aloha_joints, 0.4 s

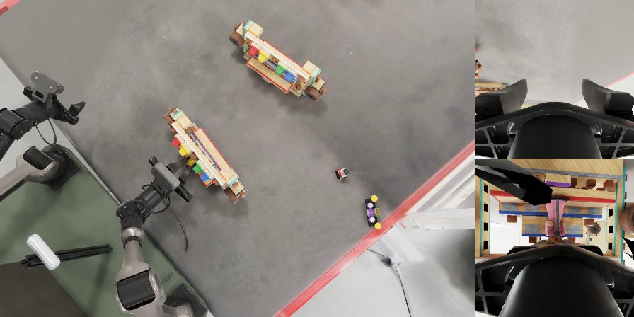R joints 69 110 -55 85 -61 -44, 322 -2 143, 94 5 -34, -6 100 -2, 19. L joints 14 45 -43 2 57 -2, 193 355 214, 59 17 -79, -27 96 0, 84. Camera 304 -226 1498, 10 10 -99, 74 -68 0
[0.244, 0.788, -0.743, 0.032, 0.998, -0.035, 0.98, 1.205, 1.917, -0.963, 1.475, -1.061, -0.773, 0.23]

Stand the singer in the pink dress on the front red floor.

[0.244, 0.788, -0.743, 0.032, 0.998, -0.035, 0.97, 1.180, 1.928, -0.980, 1.447, -1.044, -0.757, 0.18]
